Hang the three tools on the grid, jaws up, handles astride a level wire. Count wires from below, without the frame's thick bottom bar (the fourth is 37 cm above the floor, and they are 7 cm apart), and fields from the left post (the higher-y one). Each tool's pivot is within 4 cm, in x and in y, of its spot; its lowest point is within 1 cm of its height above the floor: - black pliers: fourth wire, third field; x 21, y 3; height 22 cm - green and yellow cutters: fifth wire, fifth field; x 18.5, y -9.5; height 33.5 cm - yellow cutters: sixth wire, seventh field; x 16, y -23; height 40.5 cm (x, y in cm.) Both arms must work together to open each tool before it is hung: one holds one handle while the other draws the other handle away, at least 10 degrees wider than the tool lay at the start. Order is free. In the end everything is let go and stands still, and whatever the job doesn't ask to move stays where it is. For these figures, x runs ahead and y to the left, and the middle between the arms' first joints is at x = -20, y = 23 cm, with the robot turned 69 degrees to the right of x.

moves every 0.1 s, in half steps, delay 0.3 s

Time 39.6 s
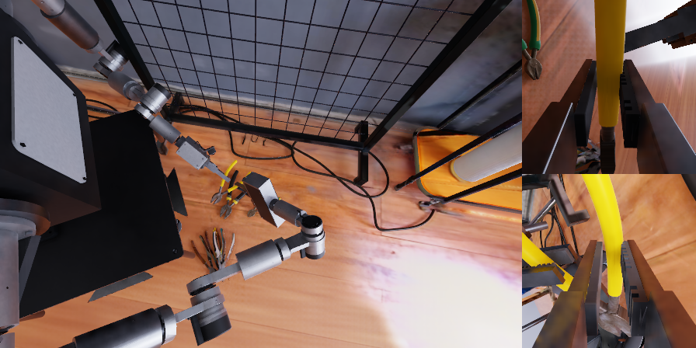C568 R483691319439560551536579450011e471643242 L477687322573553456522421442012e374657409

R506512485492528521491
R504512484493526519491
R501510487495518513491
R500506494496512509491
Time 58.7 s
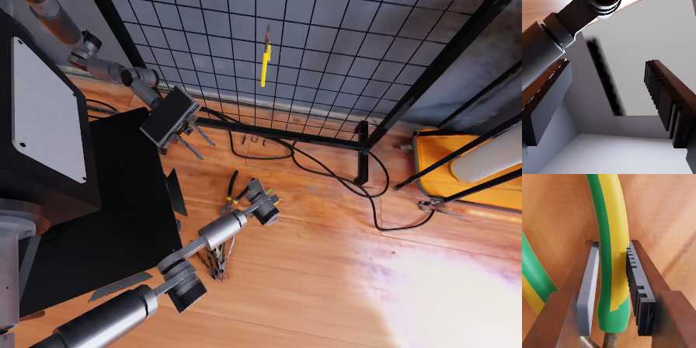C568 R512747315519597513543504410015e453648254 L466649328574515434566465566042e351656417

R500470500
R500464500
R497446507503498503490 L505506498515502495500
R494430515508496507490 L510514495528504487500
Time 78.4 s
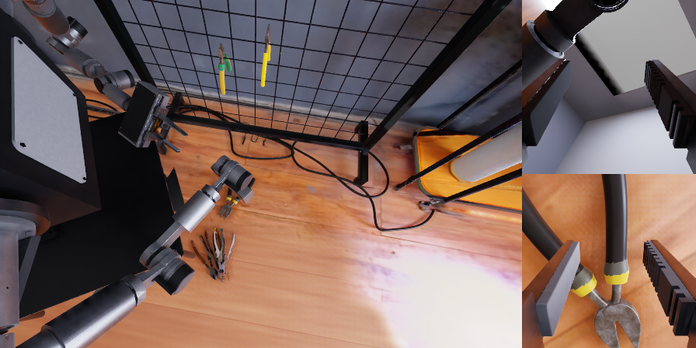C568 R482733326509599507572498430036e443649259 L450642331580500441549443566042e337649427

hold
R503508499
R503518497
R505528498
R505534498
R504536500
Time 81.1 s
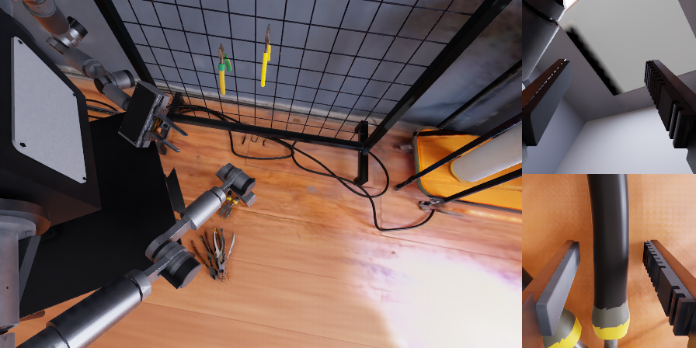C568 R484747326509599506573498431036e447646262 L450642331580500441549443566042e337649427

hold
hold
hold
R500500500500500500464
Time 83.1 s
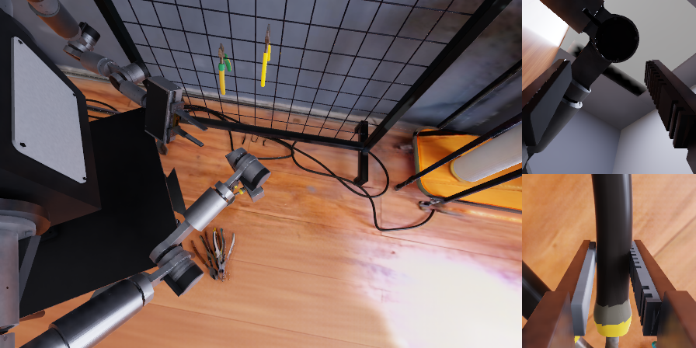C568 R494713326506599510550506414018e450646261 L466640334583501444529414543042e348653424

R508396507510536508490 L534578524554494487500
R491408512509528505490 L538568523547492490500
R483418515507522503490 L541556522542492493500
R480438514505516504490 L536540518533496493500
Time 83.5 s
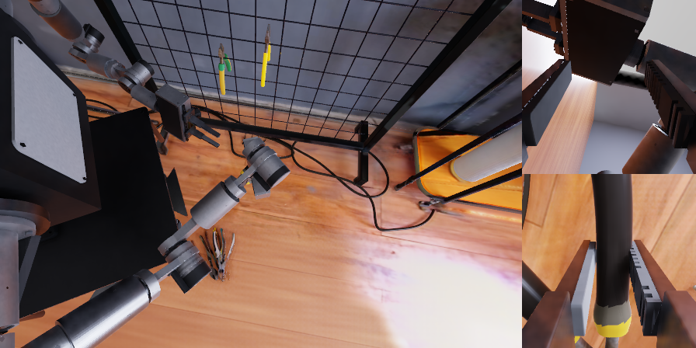C568 R500690326504599517519515403018e455641264 L473653339586512451516401504042e352654422

R482448512505512504490 L530532516526496493500
R491474507502506501490 L516516508514498497500
R497494503 L504502501
hold
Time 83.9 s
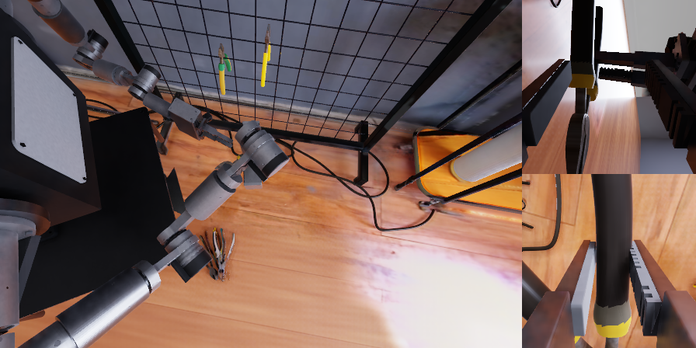C568 R497675328504598521503520402018e455637269 L481664343589520459511403476042e355656418

hold
hold
L508504497
L517506494497500501500
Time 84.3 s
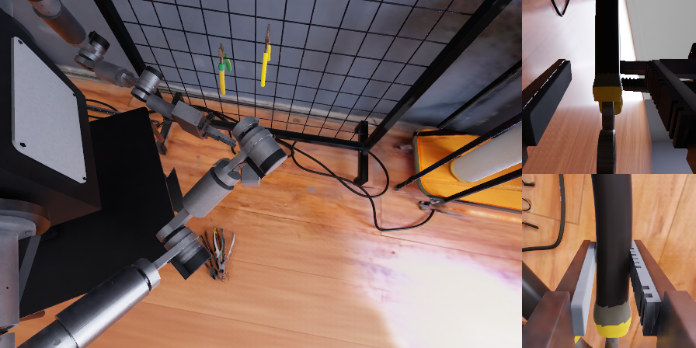C568 R496672329504598521501521402018e455636270 L483666344590521461510404472042e357656417

L527508491496498500500
L533508487496498500500
L536508484
L536506486
L528504487
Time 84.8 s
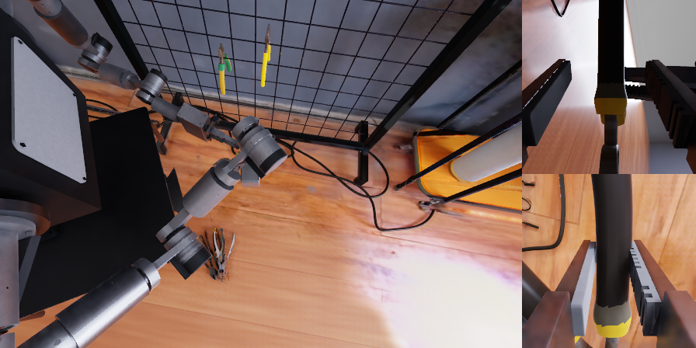C568 R496672329504598521501521402018e455636270 L487667342590521461511404474042e360657415

L523502492
L515500495
L508500497
L503500497500500500460
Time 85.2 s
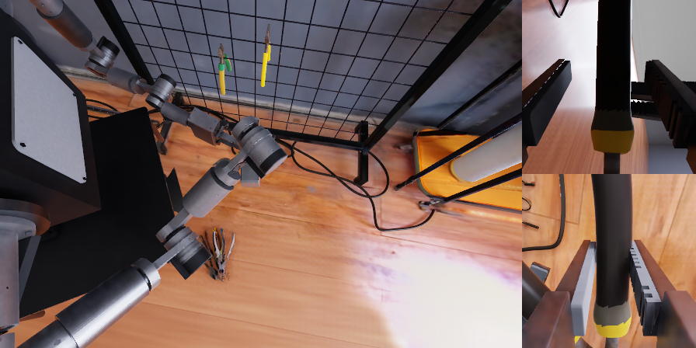C568 R496672329504598521501521402018e455636270 L493669340590521461512404475042e365658412

L503500499500500500460
L500500500500500500469
L500500500500500500481
L500500500500500500481
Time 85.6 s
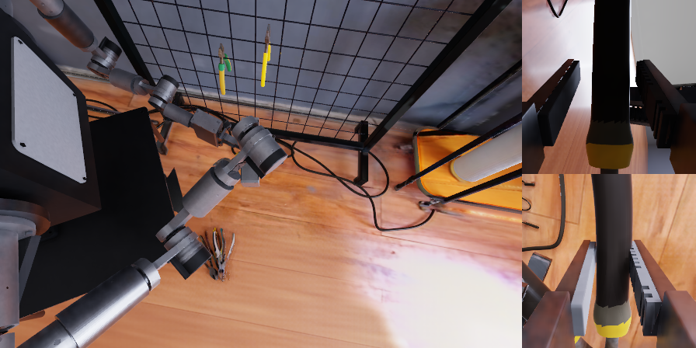C568 R496672329504598521501521402018e455636270 L495669339590521461511404475026e367658411

L500500500500500500481
R500500496499506502490
R501502492499512502490
R500502489499518504490
R497502486499522504490
R497502486499522504490
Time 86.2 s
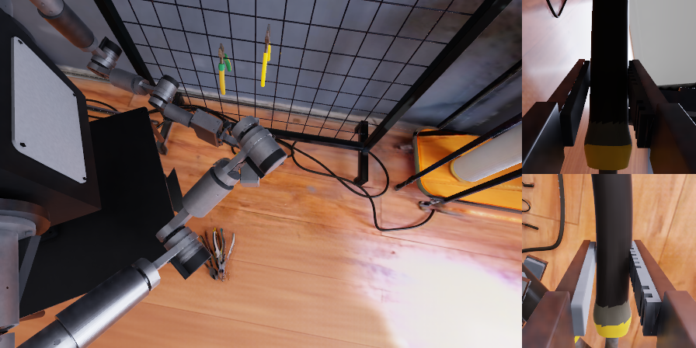C568 R496672328504598520499520402018e455636270 L495669339590520461511404475020e367658411

R497504486499522504490
R498502489499516504490
R498500493499510504490
hold
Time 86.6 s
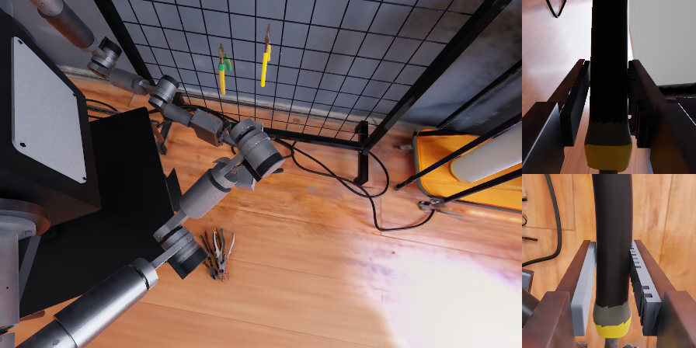C568 R496673325505598518483519403018e453636271 L495669339590520461511404475020e367658411

hold
hold
hold
R498500499500502500526
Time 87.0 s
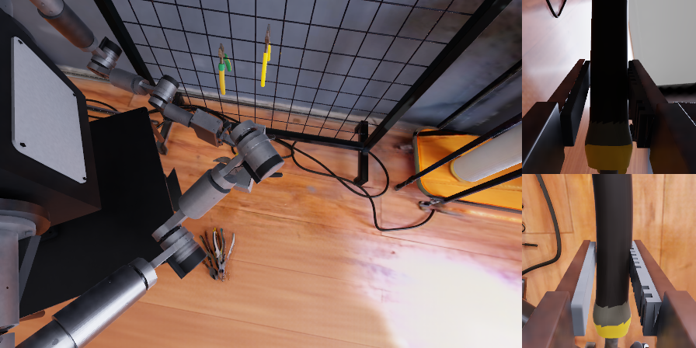C568 R495673324504598517477518404018e452636271 L495669339590520461511404475020e367658411

R498502499500500500526
R500502500500500500519
R500500500500500500506
hold
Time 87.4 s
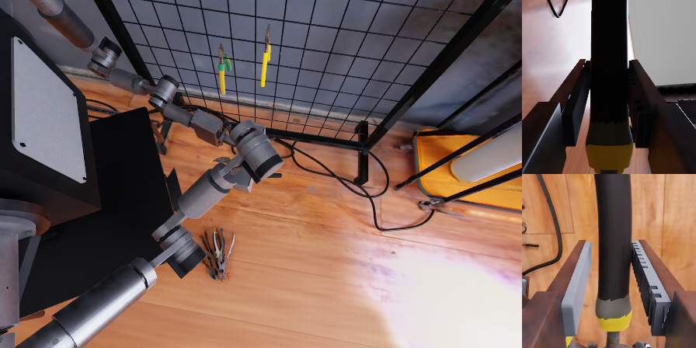C568 R495673324504598518476518405023e452636271 L495669339590521461511404475019e367658411

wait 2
R501490498
R500478496
R498468493
R498460493
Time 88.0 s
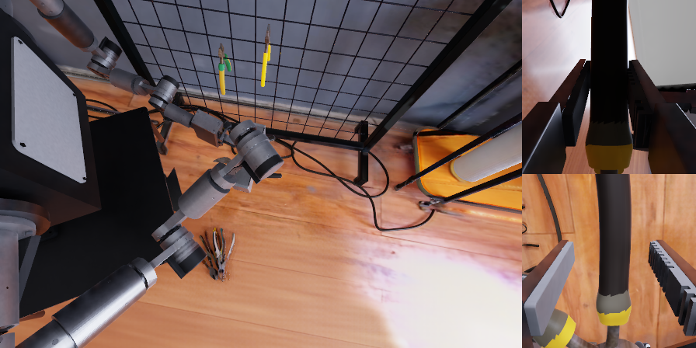C568 R495673324504598518476518405042e453636271 L495670339590521462512404474019e367658411

R504462500505486491500 L497506503497498507490
R509466504511472483500 L491510507494496515490
R510480506511462476500 L486514509492496521490
R512490509513454471500 L483516511491496524490
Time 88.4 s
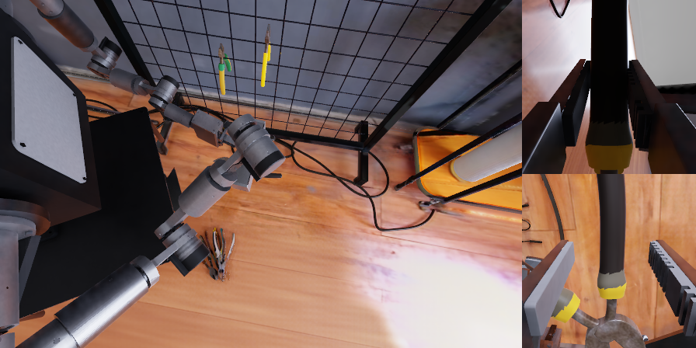C568 R495667323504598518476518405042e454634272 L495670339590521462512404475019e367658411

R513502511515448467500 L485516511491494524490
R515512512514446465500 L487514512491494522490
R509514510512448464500 L489512513491494522490
R505514510512450464500 L489512513494492521490
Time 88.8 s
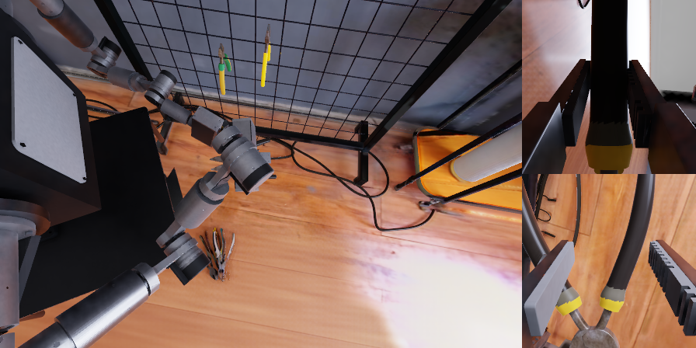C568 R498662325516594531513529405042e454640266 L492673341586534463529406482019e367658411

R499512508512448464500 L489512513495492519490
R494512504513448462500 L489512513493494519490
R488510504511450461500 L488514515493492519490
R480508501511450461500 L488512515495492519490
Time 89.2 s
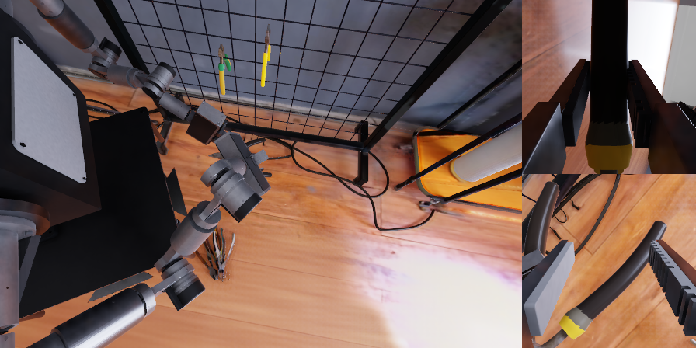C568 R500664328525584549557528423042e451649253 L489676344582545465544411489019e368658410

R477504498511452459500 L484510513495492519490
R477504493512452458500 L483510515495492519490
R473510485510452459500 L481508510495492519490
R477504482512456458500 L480504507493492519490
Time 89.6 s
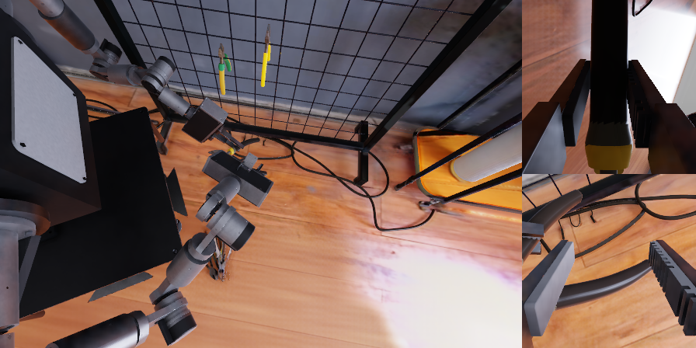C568 R497665329526571566588511454042e448657235 L486679347577555467557418496019e370658408

R467504481514456454500 L478502500493494519490
R460504480515456455500 L480500496493494519490
R443496486519458462500 L484498492493494517490
R433490491522460466500 L488498491493494517490
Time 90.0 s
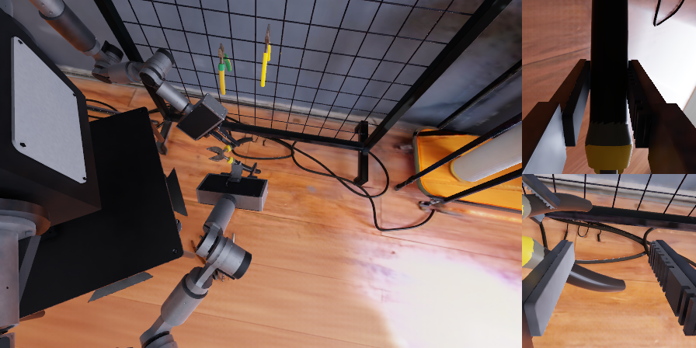C568 R491665327521556580597481488042e445659213 L482680349570564469569427504019e372658406

R433486496521468474500 L494498489494494515490
R442484495520478482500 L496500488495494513490
R457482496518486486500 L498500489496496511490
R470488495514490491500 L497500490496496509490
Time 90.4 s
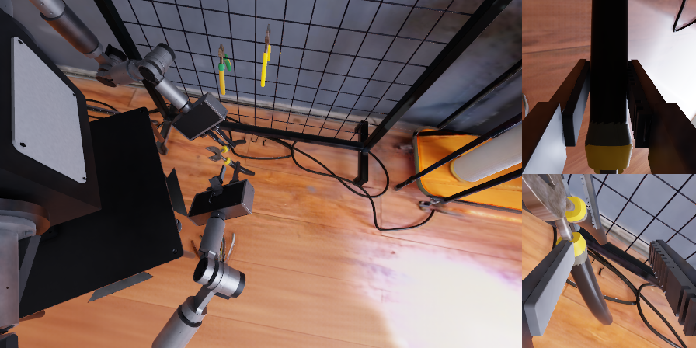C568 R478663325508538592587452513042e442657195 L479680347563571469577437511019e376658402

R484494496506494496500 L500498496
hold
hold
hold
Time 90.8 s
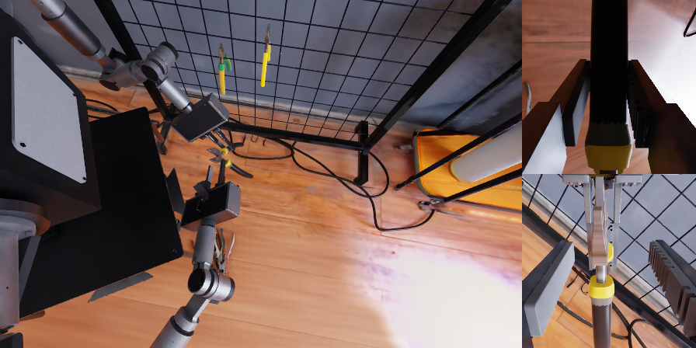C568 R470660324501527596580442516042e438655188 L478679345558575469581443515019e380658398

hold
R498502510
R495506518
R494508526
R494510532
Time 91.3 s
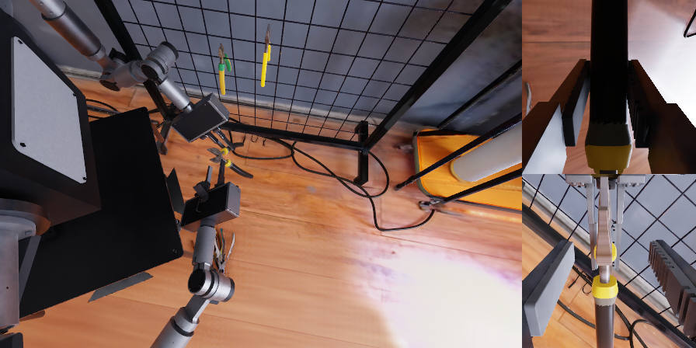C568 R470660324500527596580442516042e438655188 L478679345558575469581444515019e380658398

R495508535
R498506533
R498504527
R498502521
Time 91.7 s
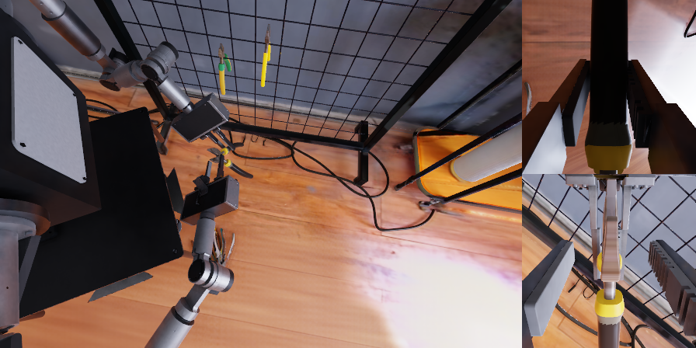C568 R468662330500527596580442516042e438657193 L478679345558575469581444515019e380658398

R499502514
R500500511
R500500504502502501460
R499500502502502501460
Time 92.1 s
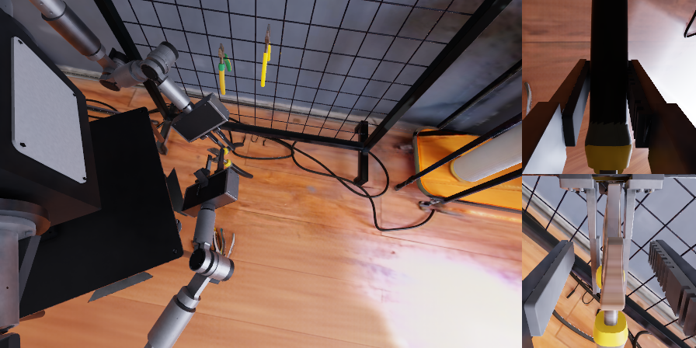C568 R468663335500527596580442516042e438658198 L478679345558575469581444515019e380658398

R500502500500500500469
R500500500500500500482
R500500500500500500491
R500500500500500500490
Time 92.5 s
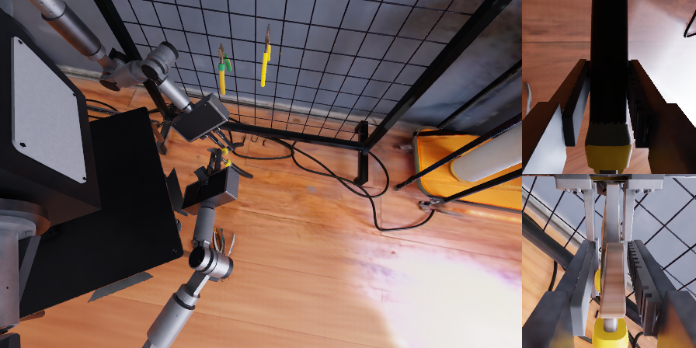C568 R468663336501526596580442515014e438659198 L478679345558575469581444516019e380658398

R500500500500500500491
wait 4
L500500500500500500525
L500500500500500500525
L500500500500500500519
L500500500500500500506
hold
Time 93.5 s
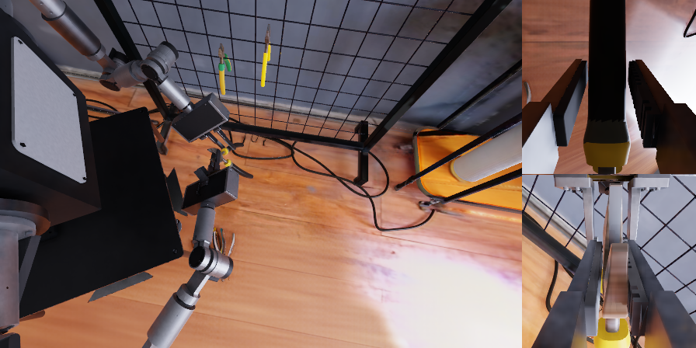C568 R468664336501527596580443515011e438659198 L478679345558575469581444516030e380658398

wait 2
L492492503
L484482507
L479474511
L475470514
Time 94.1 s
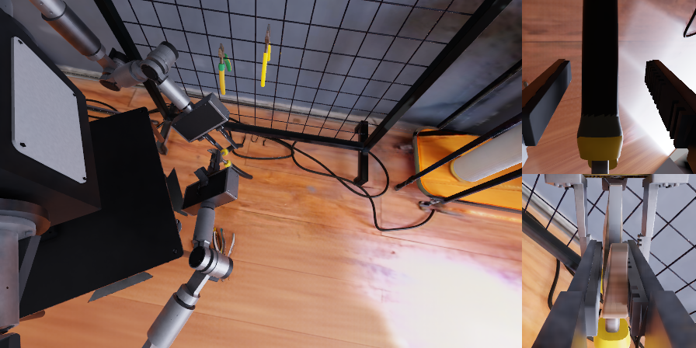C568 R468665336501527596581443516011e438659198 L478679345558575468581443516043e380658398

R524500492494502515491 L469464492497506497500
R549502485490504532491 L463464468491512495500
R567492481485506544490 L460466448488516493500
R573480479483508554490 L458470432484520492500
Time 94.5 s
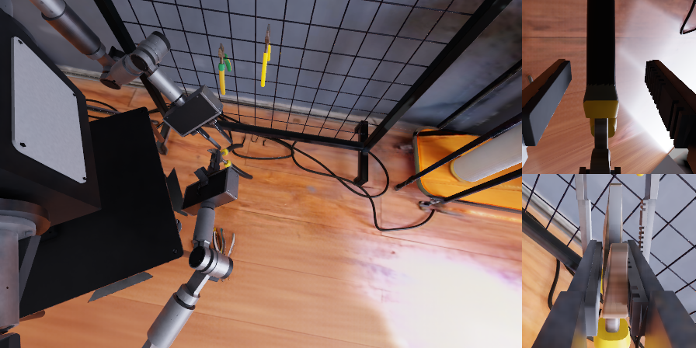C568 R469665336500528596582445516011e439659199 L474672347559574467580443515043e380658400

R557454490484508558491 L455470418480522490500
R536436501483508560491 L453472411480522490500
R495424524482506551491 L449472416479522492500
R469414542483504545491 L445470416477520493500
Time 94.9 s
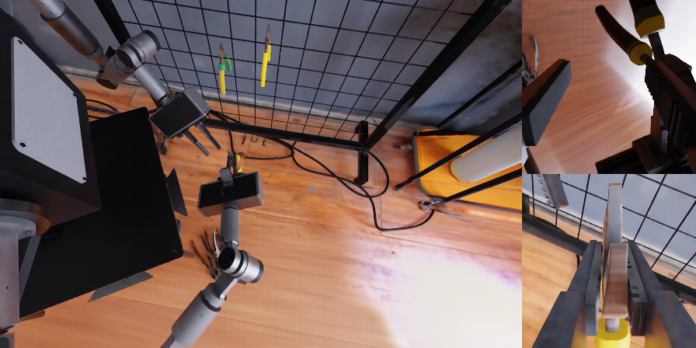C568 R482662332493537592597480515011e451656204 L465665335558566453579439511043e376658400

R447420553483508534491 L439470420477520493500
R441420563481512527491 L430468419477520493500e458502509
R438428577487520512491 L416472423476520495500e449500515
R441438585491528501491 L409474424474520496500
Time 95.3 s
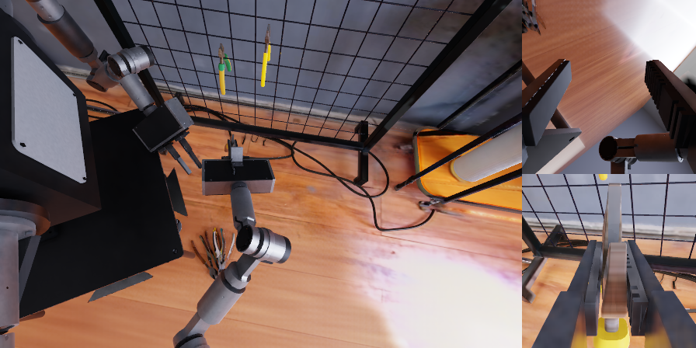C568 R480646337483545588598519509011e466651219 L454658316553553434576436509043e367660399

R431444585506522490491 L408486434477518500500
R410452583519514479491 L408494445482516502500
R404452576528506477491 L407500453484514502500
R405446568536498473491 L409502458484514502500
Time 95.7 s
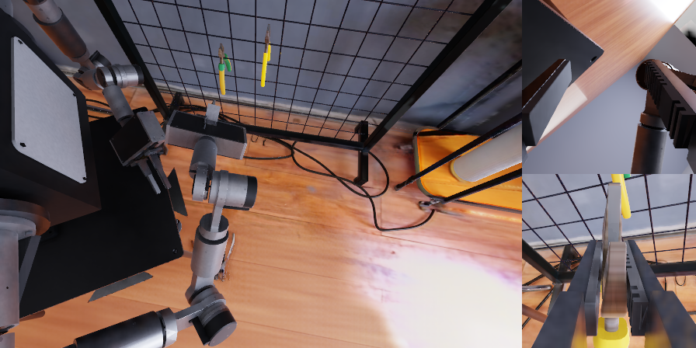C568 R467631354494551586596527491011e470645241 L436652299544537418574434509043e356660401

R423456549537496476491 L416504467487510506500
R439464534534494479491 L428504474490506505500
R453472522528494483491 L443504480492506503500
R461480511522496487491 L458502486494504504500
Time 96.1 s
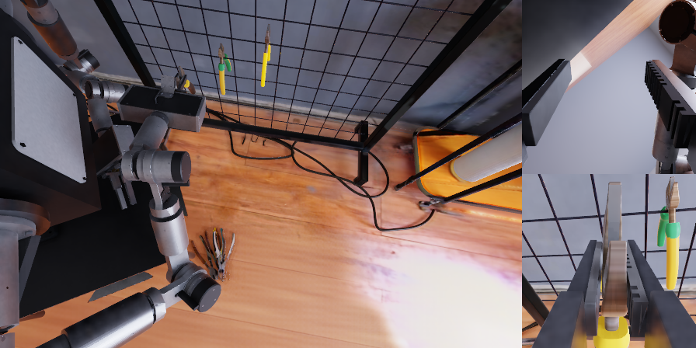C568 R450622368504534594599513491011e459648250 L419651290535528411576435509043e345658404

R481490504511498494491 L477500493
R496500500 L492500499
hold
hold
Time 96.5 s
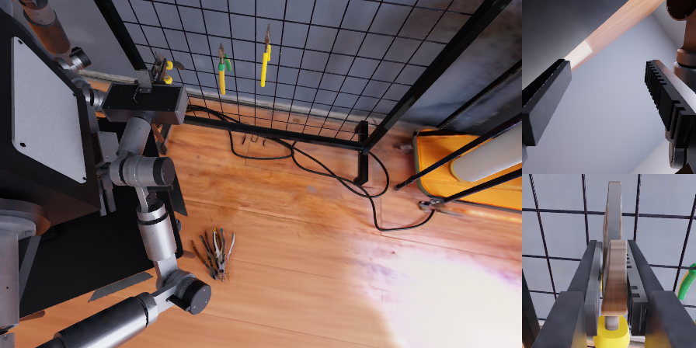C568 R438615374503511599600500497011e453653246 L406652286530523407578439510043e337656407

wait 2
R498498516
R496496533497502501491
R496510543
R497526546
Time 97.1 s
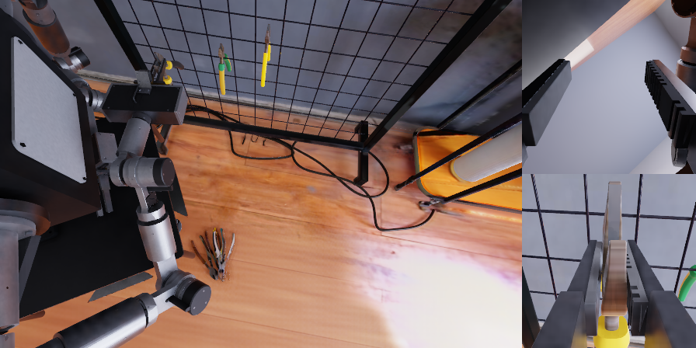C568 R438615374503511599600499497011e452653246 L405652285529523407579439510043e336655407

R499538542
R501544541503500499491
R500546543
R502544546
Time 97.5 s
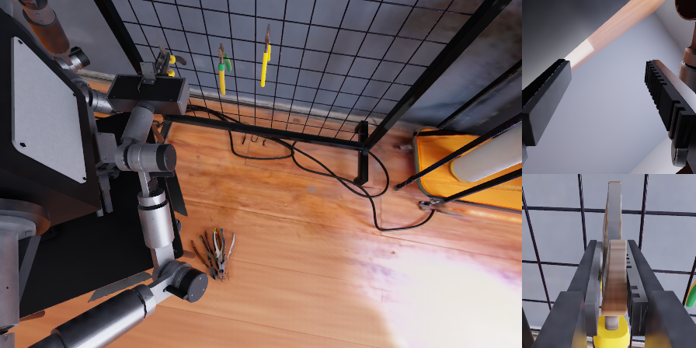C568 R438619383504512599600500496011e450652251 L405652285529523407579439510043e336655407

R502544546
R500542543497500501491
R501544541
R499546540e483496517
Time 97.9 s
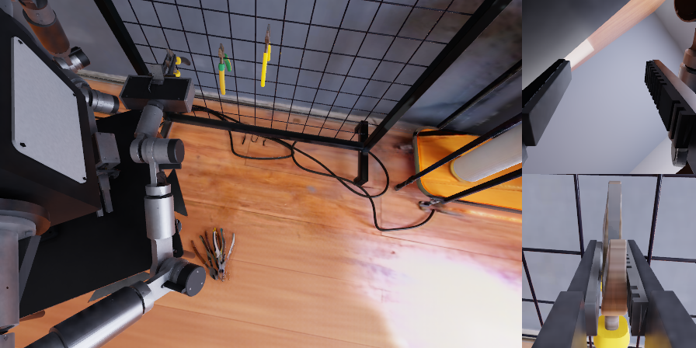C568 R438629393504511599600500496011e448651253 L405652285529523407579439510043e336655407

R500546539e481496521
R500544539497500501491
R501536530491500501491
R500526522485500501491
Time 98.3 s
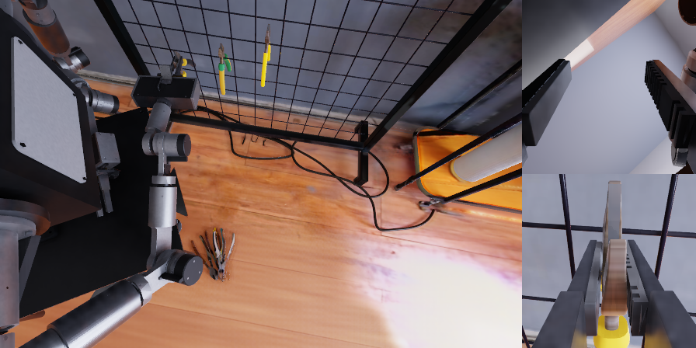C568 R439639402504512599600499496011e447650257 L405652285529523407579439510043e336655407

R499520514487500499491
R498516510492500499491e482496512
R500510506e483500506
hold
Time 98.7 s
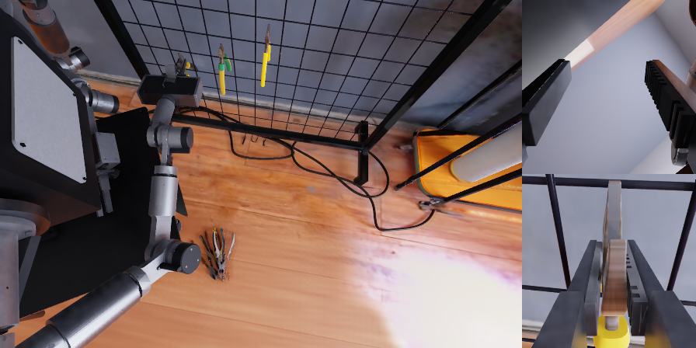C568 R439646407504519598600499496011e445647262 L405652285529523407579439510043e336655407

hold
hold
hold
R500502500
